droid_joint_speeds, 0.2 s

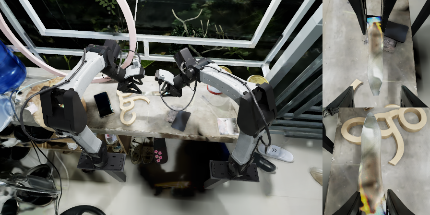R joints 38 105 87 -45 -33 -46, 292 39 172, -3 66 -75, 100 3 -1, 27. L joints -8 91 80 -70 43 76, 286 143 211, 1 -69 -72, -100 -4 2, 47. Camera -182 16 845, 50 3 -86, 7 -100 0

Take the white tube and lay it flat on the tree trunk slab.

[0.00, 0.00, 0.00, 0.00, 0.00, 0.00, 0.86, -0.10, -0.01, -0.14, 0.23, -0.03, -0.16, 0.51]
